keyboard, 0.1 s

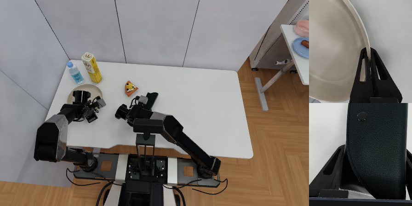R -35 916 449, 26 68 68, 94 -2 -35, 69. L -324 898 417, 4 91 41, 52 33 -79, 6. Camera 952, 2 88 47, 100 -2 0

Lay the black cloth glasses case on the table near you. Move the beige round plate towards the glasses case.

R> x41 L> x6
